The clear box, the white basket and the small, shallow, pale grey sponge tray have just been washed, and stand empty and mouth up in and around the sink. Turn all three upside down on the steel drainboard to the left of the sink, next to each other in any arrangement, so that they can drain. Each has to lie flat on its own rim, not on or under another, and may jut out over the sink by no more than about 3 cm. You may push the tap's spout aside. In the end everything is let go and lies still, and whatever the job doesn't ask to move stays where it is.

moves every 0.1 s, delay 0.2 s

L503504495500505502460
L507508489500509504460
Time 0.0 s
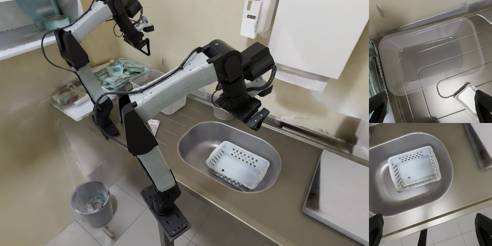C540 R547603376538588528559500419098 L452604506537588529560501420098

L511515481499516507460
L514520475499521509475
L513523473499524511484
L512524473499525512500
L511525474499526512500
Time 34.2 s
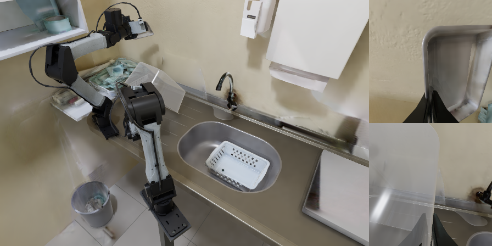C540 R474630455545494589588485454007 L439583545528502596523597492004

R523512522498501502494
R519509518498500502494
R516506516499500502494
R515504516
R514503515500499502494
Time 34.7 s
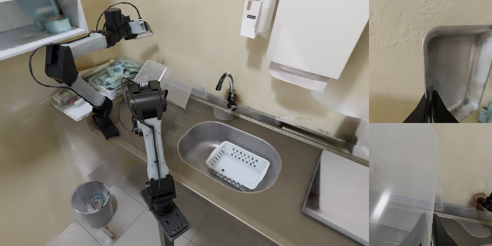C540 R481631463546491588587484453007 L439583545528502596523597492004

R511502511
R511499512501499502494
R513495515502499501494
R511495513
R508495509
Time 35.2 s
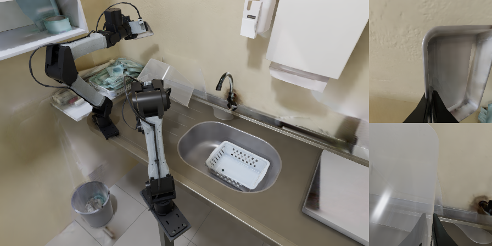C540 R485631468546490588587483453007 L439583545528502596523597492004

R505495504
R504495504
R504495504
R504495504
R504495503
R503495502
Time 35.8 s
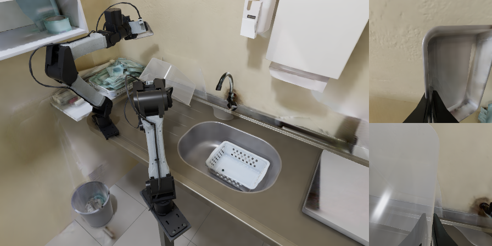C540 R487632470546490588586483453007 L439583545528502596523597492004

R501495501
R500496500
R500496499
R500496499
R500496499
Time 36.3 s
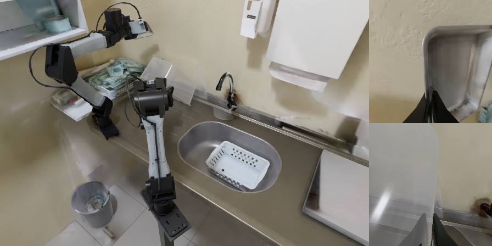C540 R487632471546490588587483453007 L439583545528502596523597492004

R500497499
R499497499
R499497499
R499497499
R499497499
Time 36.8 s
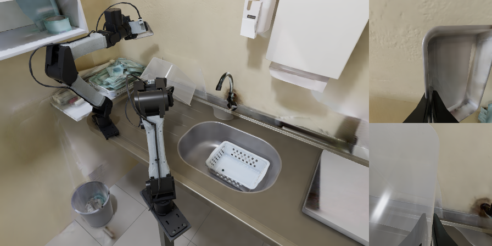C540 R488631471546491588587483453007 L439583545528502596523597492004

R499497499
R499497499
R499497499
R500497499
R500498499
R500497499
R500498499
R499499496500502502514
R497500493499503504500
R495503487497506506506
R490499483498508506495
R486505479498509508500
R485514477498509509500
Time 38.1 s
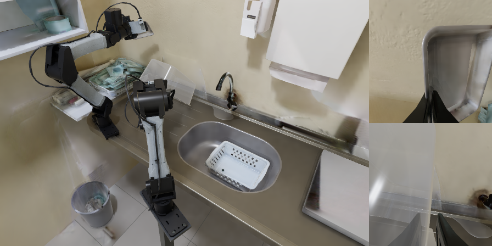C540 R487635468549497587586484451017 L439583545528502596523597492004

R487520477497509509500
R487526478499509508511
R487527479502509507511
R488526481504508506506
R488533482504507504512
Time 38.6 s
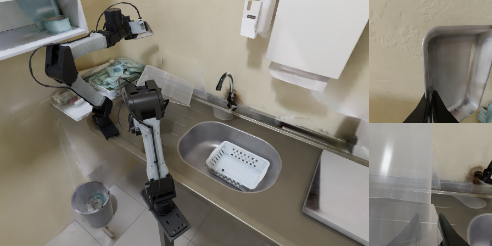C540 R480643460556508583583490445023 L439583545528502596523597492004

R488534483504506504512
R489528486505505504506
R489528487506504504511
R489529488507504503511
R491522491507503502506
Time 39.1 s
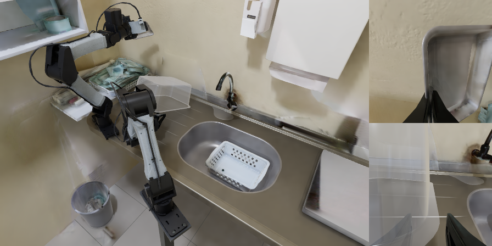C540 R475658453560512579580491441039 L439583545528502596523597492004

R491523491504502504500
R491520493503502506500
R490522492498503510500
R489529491490502511500
R486523487488502511500
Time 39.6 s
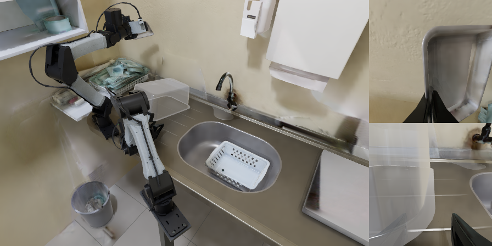C540 R472669449560515579580495440048 L439583545528502596523597492004

R483510485490502511500
R478504481490501511500
R478504478489501511500
R481500478487501511500
R484496479486501510500
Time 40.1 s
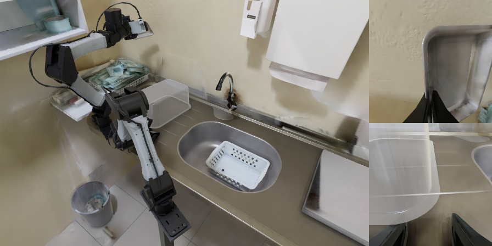C540 R466677443558533574579497439048 L439583545528502596523597492004

R488487481485500509500
R490478483483500508500
R493463486482499509500
R493452489481498509500
R497466490484498506500
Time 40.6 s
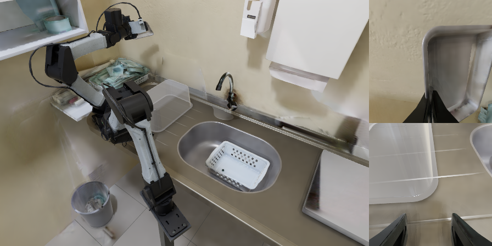C540 R461671437553552567578501437048 L439583545528502596523597492004

R500486491487498501500
R504505491489498497500
R504510494492498496500
R501506499495498497500
R501504501497498497500
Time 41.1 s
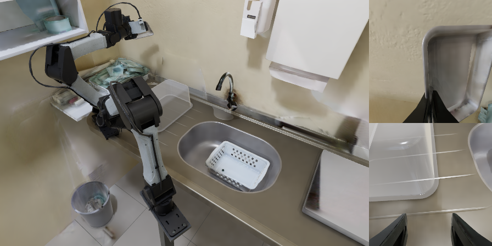C540 R459659435547564561578502438048 L439583545528502596523597492004

R500504501497498497500
R500503502498499498500
R499501502
R499499503
R498497503
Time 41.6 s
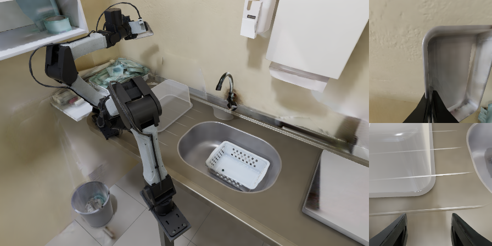C540 R459661434548565559579498438048 L439583545528502596523597492004

R499498502
hold
hold
hold
R504495505503502504540
R509491509505504508540
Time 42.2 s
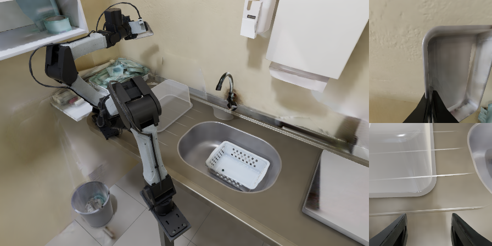C540 R459660434548565559579497439048 L439583545528502596523597492004

R516483516509507514524
R520476520512508519500
R521471522515508522500
R520473522516508523500
R518481521515507523500
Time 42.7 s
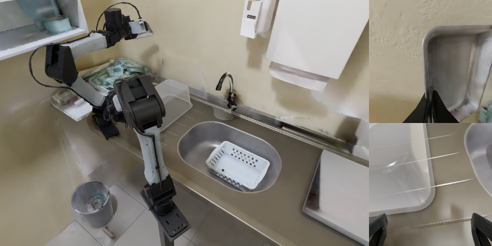C540 R466657440546566559572511432090 L439583545528502596523597492004

R516488522514507523500
R515494523514507524500
R513497525515507526500
R512500526515508527500
R511503528516508527500
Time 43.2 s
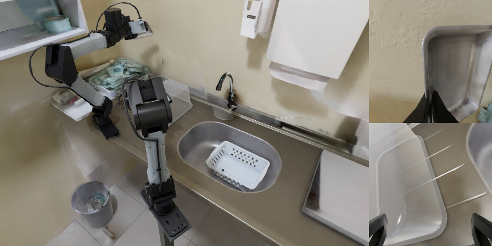C540 R476652448537567564557538427090 L439583545528502596523597492004

R513504528516507527500
R514508527515507527500
R517509524514507527500
R517507524515506528500
R516510523515506528500
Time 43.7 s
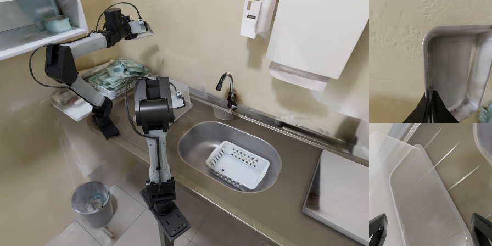C540 R486655457527567569531562428090 L439583545528502596523597492004

R514513523514505528500
R507518525513504529500
R502521526513504529500
R496522529512503530500
R492521531512503530500
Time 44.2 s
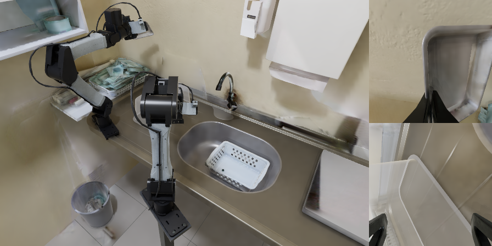C540 R496663464516565574501575434090 L439583545528502596523597492004

R481507532511503522500
R472492533511503514500
R464488531509502508500
R456491529506501505500
R458493529505502503500
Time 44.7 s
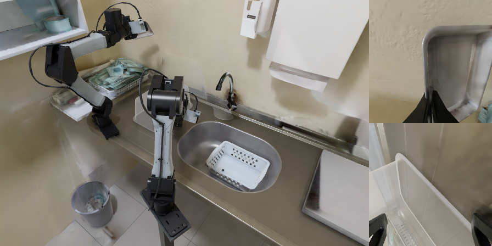C540 R494672473504563578477576440090 L439583545528502596523597492004

R458494528504502502500
R458496527503502501500
R460498524
R471499517
R474500514
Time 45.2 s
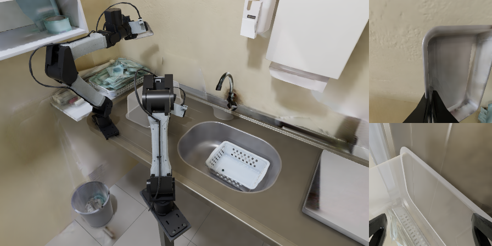C540 R478670485504560580475578443090 L439583545528502596523597492004

R478501512
R476500514
R476500511
R477500509
R480500507
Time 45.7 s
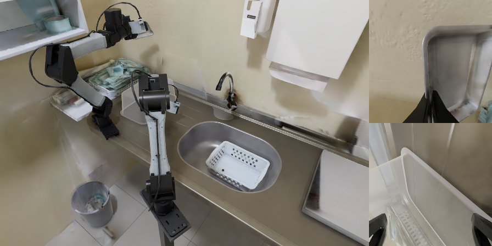C540 R471670491505559580474578443090 L439583545528502596523597492004

R482500507
R482500506
R484500505
R483500505
R482500505
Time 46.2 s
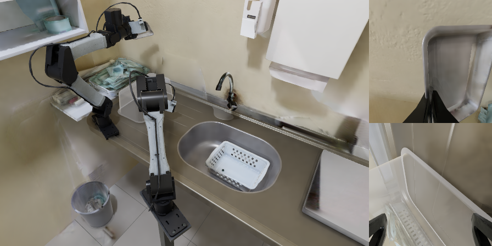C540 R467670494506560580474578443090 L439583545528502596523597492004

R483500505
R485500504
R487500502
R488500501
R488500501
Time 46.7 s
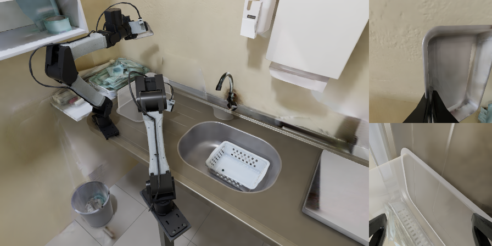C540 R465670495506560580474578443090 L439583545528502596523597492004

R488500501
R489500502
R492499502
R496498502
R499497502
R499497502
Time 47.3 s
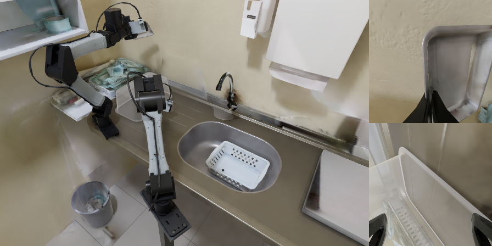C540 R463671495505560580474578443090 L439583545528502596523597492004

R499498501
R500497502
R500498501
hold
hold
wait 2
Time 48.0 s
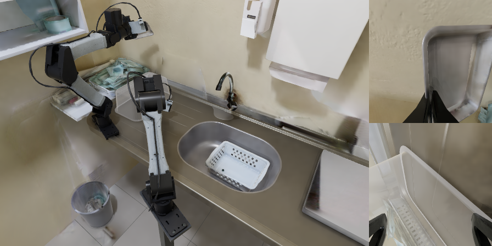C540 R462670496504559581474579444090 L439583545528502596523597492004

hold
R509495488499500500460
R516490476499500500460
R522486468499501500471
R523476470498495495491
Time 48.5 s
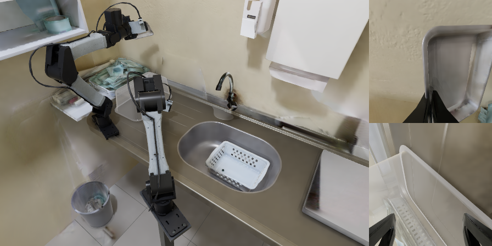C540 R462671494503560580474578443061 L439583545528502596523597492004

R525469479498489491495
R525473479495483488500
R524484472491480485500
R521494466488478484500
R518498462487477484500
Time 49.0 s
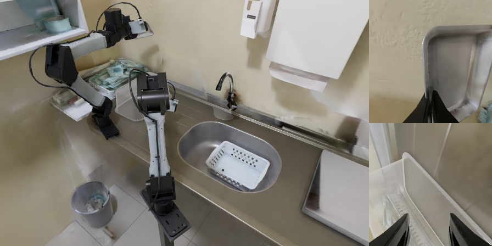C540 R469665485499562579485578439043 L439583545528502596523597492004

R517498461487476484500
R517498460487475484500
R517499460487475484500
R517501459487475484500
R517504457487475484500 L510507497500501501496
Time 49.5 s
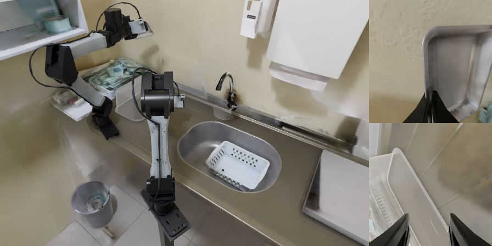C540 R475663476490571570515570431043 L439583545528502596523597492004

R518505456487475484500 L521515493499502501496
R517504458488478485500 L530524489499503502496
R516503461490480486500 L534529488499503503496
R514502463490482488500 L531528489499501503496
R514503464491482489500 L529526491500500503496
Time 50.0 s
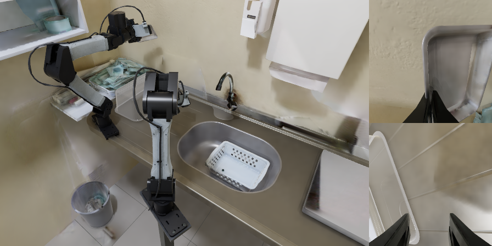C540 R482664465486580558546557432043 L446587542532503595522597490004

R515502464491483489500 L529526491501500503496
R515502464491483489500 L529526491501501504496
R514502464491483490500 L529526491501501504496
R514502464491483490500 L530524490502502504496
R514503463491484490500 L530524489502502504496
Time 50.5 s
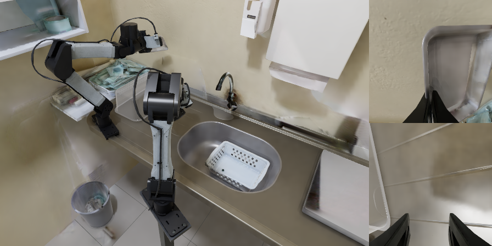C540 R487665457486586549566545440043 L460599536538506592517598486004

R514503463490484490500 L530525487503502505496
R514503463490484490500 L531524486503502505496
R515504464491484490500 L530524485503502505496
R515504463491484490500 L530524485503502505496
R515504462490484490500 L529524484503502505496
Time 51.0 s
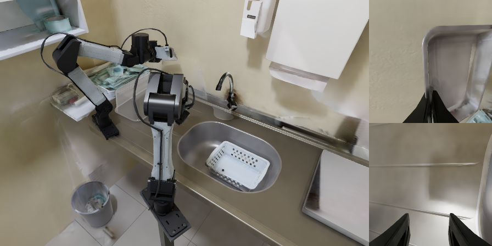C540 R491667450487591540581533452043 L474609530544508590510599486004

R516503464490484490500 L528525485503502505496
R517504463490484489500 L528526484504502506496
R518505462490484489500 L527527484504502506496
R517505462490484489500 L527527483504502506496
R518503463490484490500 L526528482503502506496
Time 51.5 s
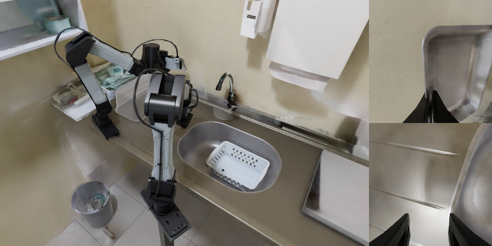C540 R495669442489594531592521468043 L487619523549509587502599488004

R518503464490484490500 L526528482503502505496
R518503464489485490500 L525528482503503505496
R519503463489485490500 L525529482504503504496
R519502462489484490500 L524528481504503503496
R520501462489484490500 L524527481504503502496
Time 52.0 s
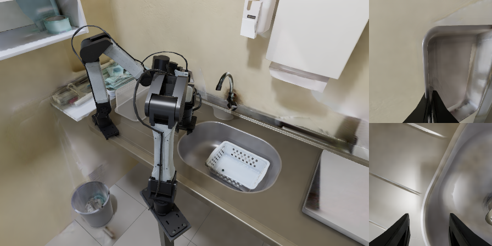C540 R501672435495597523599509485043 L499631515554512584493599490004

R520501462488484490500 L524529484503504501496
R520501463488484490500 L524529488503503499496
R520501463488484490500 L525529490503503498496
R520501462487484490500 L525529493502504496496
R520500463487484490500 L524529495502504494496
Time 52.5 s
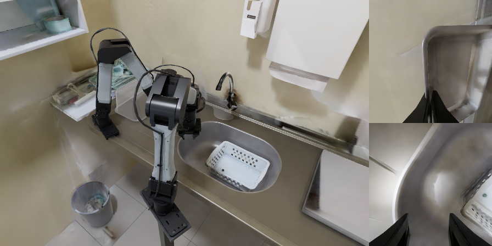C540 R508673428502599516600497504043 L508646509558513580488599493004

R520500464487484491500 L522529498502504494496
R522502462486482490500 L517524498502503495496
R525504460485480489500 L511517497502502496496
R525506461484478488500 L506507498502502496496
R526507464484477488500 L505508497
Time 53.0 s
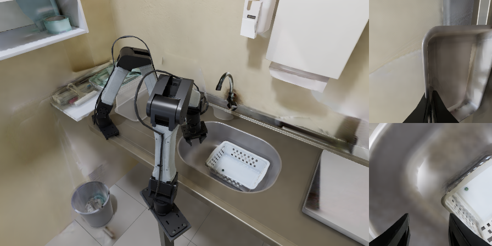C540 R515675421511599507596487525043 L514660508561511579490599494004

R525510470485476488500 L504507497
R524514473485476488500 L503506498
R516511477487482492500 L503506498
R513514478486484493500 L503506498
R512515480487485493500 L503506498
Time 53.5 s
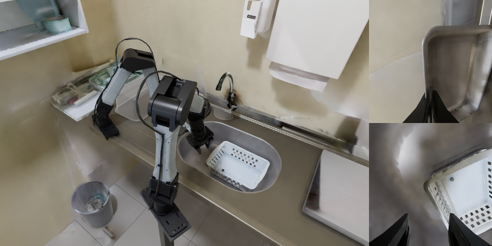C540 R524679414524597501583479552043 L515661508562508578494600495004

R511517478486486494500 L503507498
R508513478488490495500 L502506498
R507510480489492496500 L501506498
R507509481490493496500 L501505498
R506511480489493497500 L500505498
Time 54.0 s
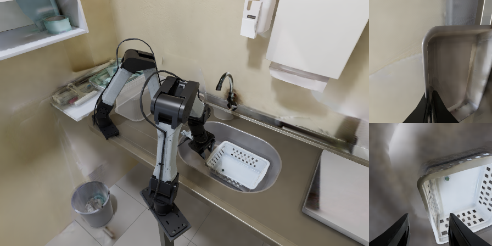C540 R527684413532595499570477567043 L516661508562507578494600496004

R505512479488493497500 L500505498
R505512478488493497500 L500505498
R505511479489493497500 L500505498
R503508479490496498500 L500505499
R502505480491498499500 L500505499
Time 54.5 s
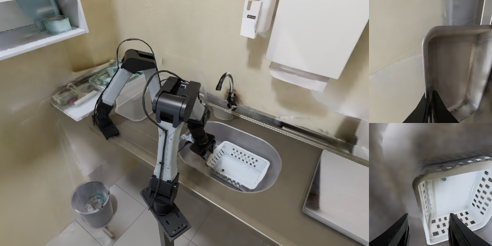C540 R529687413536593499562477575043 L516661508562507578494600496004

R501503480492500500500 L499505500
R500503480492501500500 L499505500
R499504479492501500500 L499505500
R499504479492501500500 L499505499
R499503481493501501500 L499505500
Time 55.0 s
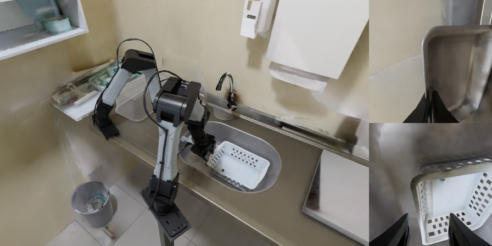C540 R530688413538592499559477578043 L516661507562507578494600496004

R499502486495501501500 L499505500
R499500492496501501500 L499505500
R498500496 L499505500
L499505500
L499504500
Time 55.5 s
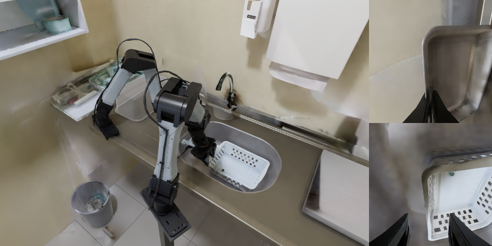C540 R530688408538592493560482578043 L516661507562507578494600496004

R500499503 L499504500
R501499503 L499504500
R501499503 L499504500
R501499503 L499504499
R501499503 L499504500
R501500503 L499504500
L499504500
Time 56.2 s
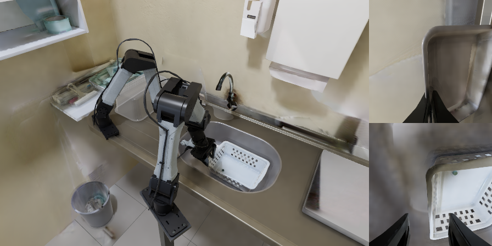C540 R530688408538592492560483578042 L516661507562507578494600496004

L499504499
L499504500
L499504500
L497509496496500504509
L494514493494500506500
L492517490491500508500
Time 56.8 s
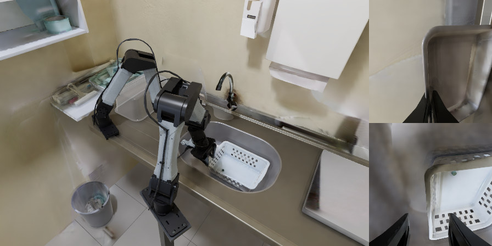C540 R530689408538592492560483578042 L516661507562507578494600496004

L489519489489500509500
L487522486487500511500
L486525485487500512500
L487525488489500510509
L488525491491500508500
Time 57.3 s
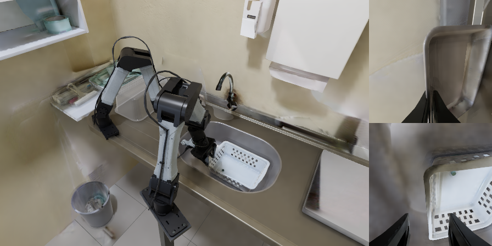C540 R530688408538592492560483578042 L515661506562514577490599490006

L489524493493500507520
L490524493494501507520
L491520495495501506511
L493514498496500504500
L493511500497500503500
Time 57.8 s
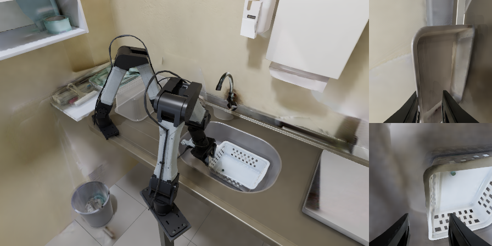C540 R530688408538592492560482578042 L514664503561522576485598484026

L498495502499498497500
L502482500498497492500
L501482496495497493500
L498486493493498496500
L498488490492498498500
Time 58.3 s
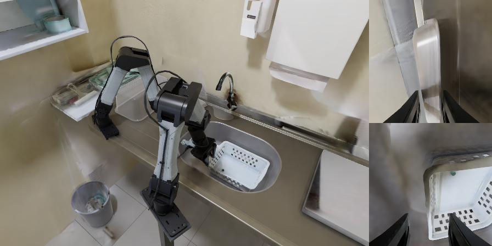C540 R530688408538592492560482578042 L510675501558535573471593478027

L498493491491498499500
L498499492491499501500
L500498494491499501500
L502496494492499501500
L499496490494500500500
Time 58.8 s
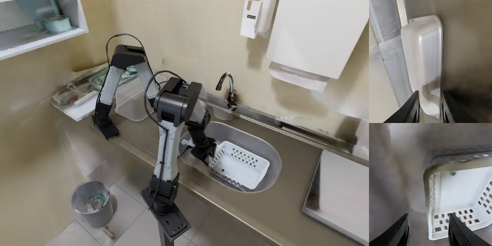C540 R530688408538592492560482578042 L506678498554546570466588468026

L495495486496500499500
L492493483
L489490482
L491476487
L494463491
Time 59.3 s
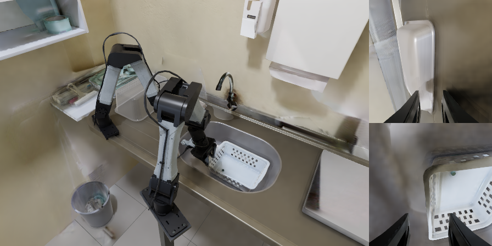C540 R530688408538592492560482578042 L505678494553551568465586462026

L499464497501499496500
L502470500501499495500
L504481502501499496500
L505485502502499496500
L507482502502499494500
